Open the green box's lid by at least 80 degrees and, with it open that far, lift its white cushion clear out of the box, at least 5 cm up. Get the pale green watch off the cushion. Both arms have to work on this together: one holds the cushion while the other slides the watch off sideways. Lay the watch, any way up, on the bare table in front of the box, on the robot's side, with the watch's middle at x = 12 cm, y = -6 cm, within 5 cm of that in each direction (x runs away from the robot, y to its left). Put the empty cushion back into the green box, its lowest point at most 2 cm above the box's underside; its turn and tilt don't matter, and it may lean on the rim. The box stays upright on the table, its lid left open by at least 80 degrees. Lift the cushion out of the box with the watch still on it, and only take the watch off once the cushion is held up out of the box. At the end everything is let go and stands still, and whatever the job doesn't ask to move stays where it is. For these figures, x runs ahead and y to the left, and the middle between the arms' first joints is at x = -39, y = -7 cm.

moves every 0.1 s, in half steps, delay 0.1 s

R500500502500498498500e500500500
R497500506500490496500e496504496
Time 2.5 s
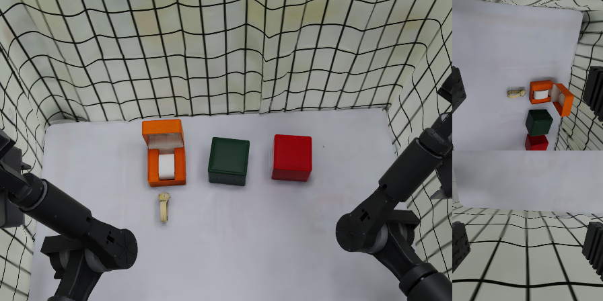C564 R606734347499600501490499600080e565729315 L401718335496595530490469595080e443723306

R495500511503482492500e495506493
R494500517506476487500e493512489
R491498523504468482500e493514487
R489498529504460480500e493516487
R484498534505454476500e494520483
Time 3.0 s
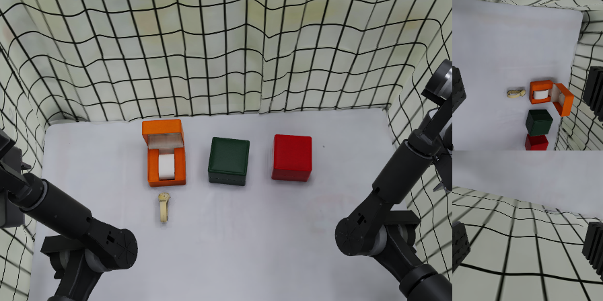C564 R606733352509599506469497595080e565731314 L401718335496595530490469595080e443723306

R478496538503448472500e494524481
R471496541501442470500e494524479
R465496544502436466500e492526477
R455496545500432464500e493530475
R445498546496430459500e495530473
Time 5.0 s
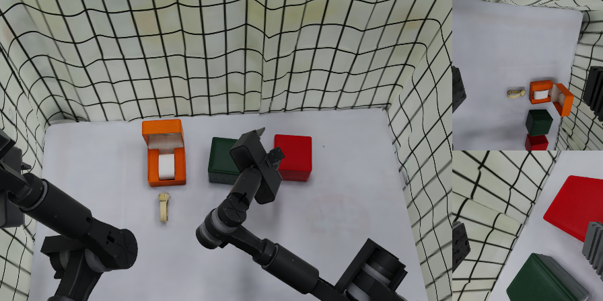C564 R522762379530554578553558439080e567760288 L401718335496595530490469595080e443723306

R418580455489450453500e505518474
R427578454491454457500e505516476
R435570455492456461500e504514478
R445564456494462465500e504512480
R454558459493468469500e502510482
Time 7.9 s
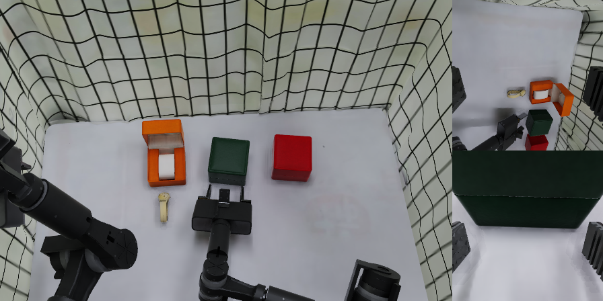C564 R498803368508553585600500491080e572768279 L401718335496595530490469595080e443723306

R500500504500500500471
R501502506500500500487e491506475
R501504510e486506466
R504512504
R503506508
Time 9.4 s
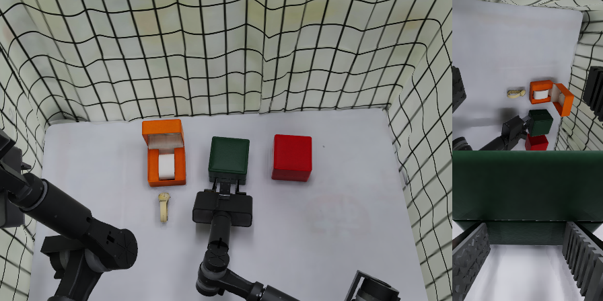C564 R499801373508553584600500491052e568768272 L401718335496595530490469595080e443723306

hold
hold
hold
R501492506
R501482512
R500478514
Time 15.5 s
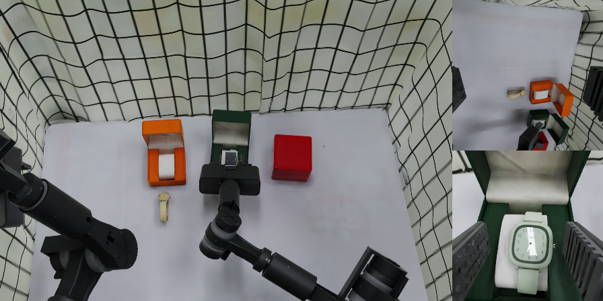C564 R501793386503562579600501496052e570764285 L401718335496595530490469595080e443723306

R502506502
hold
hold
hold
R500500500500500500460
R500500500500500500460
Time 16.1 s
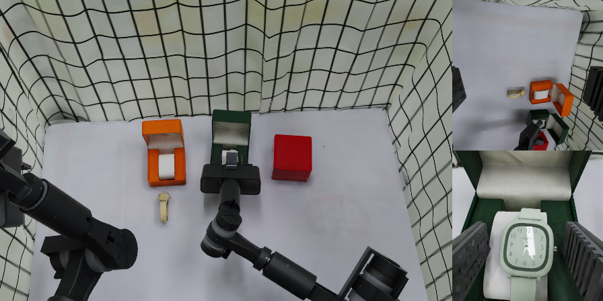C564 R502795387503562578600500495052e570764285 L401718335496595530490469595080e443723306

R500500500500500500466
R500500500500500500466
R500500500500500500466
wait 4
R500492500
R500484500
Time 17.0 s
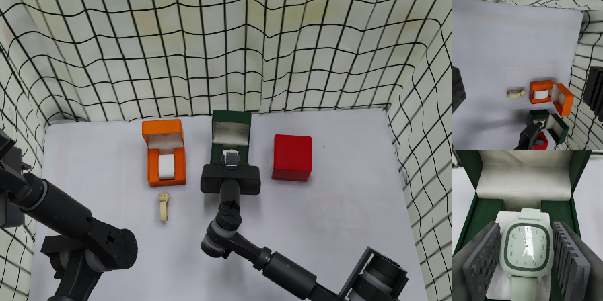C564 R502795387503562578600500495035e570764284 L401718335496595530490469595080e443723306

R500478500e482500480
R500474500e477500473
R497480494
R498476498
R498474500
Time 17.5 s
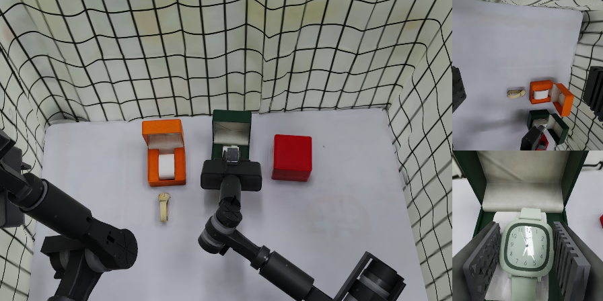C564 R503789388504562578600500495035e567763282 L401718335496595530490469595080e443723306

R498472498
R499474494e486498484
R497476488e484500478
R496484479
R498484480
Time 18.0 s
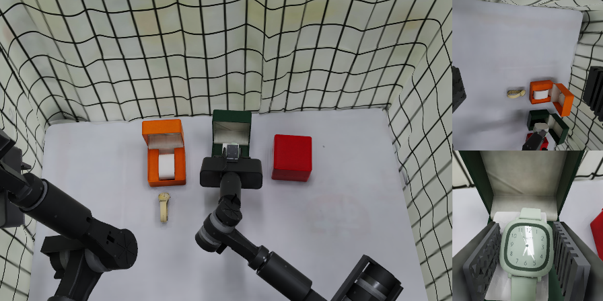C564 R502782386504562579600500495035e564762280 L401718335496595530490469595080e443723306

R498484478
R498484478
R498484478
R496484479
R497492488
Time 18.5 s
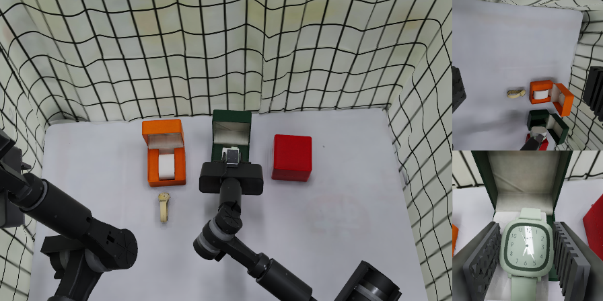C564 R502778381504562579600500495035e564763277 L401718335496595530490469595080e443723306

R498498496
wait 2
R500498502e502500500
R499492508504500502490e502500500
R498482518510500505490e502502500
R497474528511500507490e502500502
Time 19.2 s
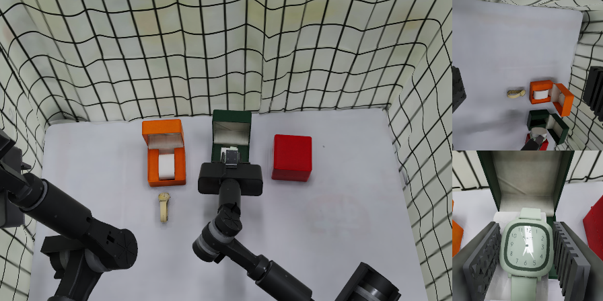C564 R501775380503560580600501496035e563764276 L401718335496595530490469595080e443723306

R496466534513500511490e502500504
R496456540519500514490e504500504
R497448546521500514490e504500504
R499440548523498515490e501498506
R499430550526498517490e504500504
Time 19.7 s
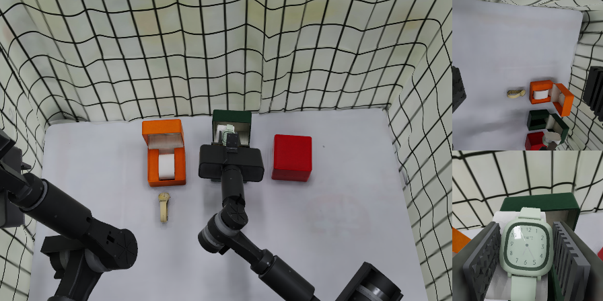C564 R499763391495545589599514498035e564764277 L401718335496595530490469595080e443723306

R498424552528498519490e503498506
R499418550528494517490e503498508
R501412546530492517490e505498509
R501408542530492517490e505498509
R500406536530490515490e505498511
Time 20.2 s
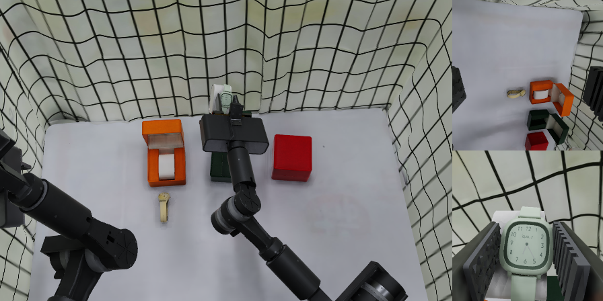C564 R498742403485519597595529509035e565763278 L401718335496595530490469595080e443723306

R499402530532486516490e507498509
R498406522533484514490e507498509
R496410514531482511490e507498511
R493416507529480509490e507498511
R490424501527478507490e507498511
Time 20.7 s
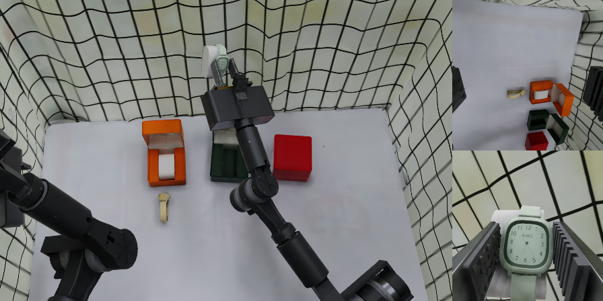C564 R496713409468483593586536536035e567763281 L401718335496595530490469595080e443723306

R487434493524476503490e507498511
R487444487522474500490e509498511
R484454480520472498490e509498511
R481468476517472496490e511498513
R484486478513472489490e511498513
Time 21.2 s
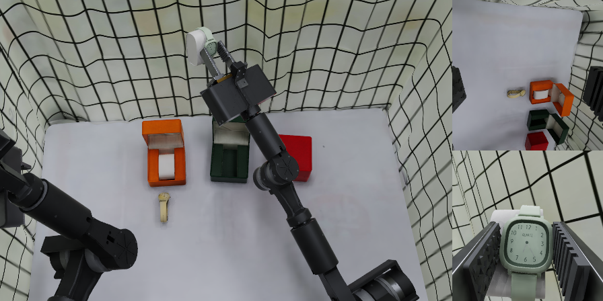C564 R490697404446463575572526564035e569762284 L401718335496595530490469595080e443723306

R481496474511470489490e509498513
R485510474507470487490e509498511
R485522472502470484490e509498511
R493532473500472484490e509498511
R495540471498474484490e509498509
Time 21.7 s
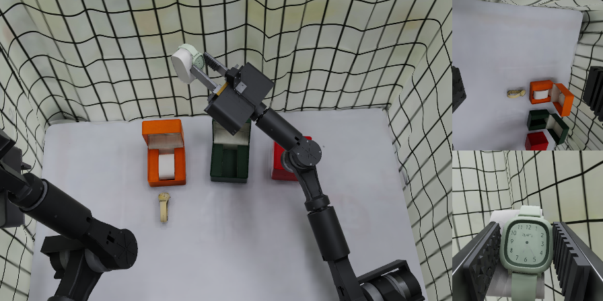C564 R484699395421467552551512585035e571762287 L401718335496595530490469595080e443723306

R499548474492476481490e509498509
R503554474490476479490e509498511
R509556475490476481490e509498511
R513558475488480483490e507498509
R517558478486482480490e507498507
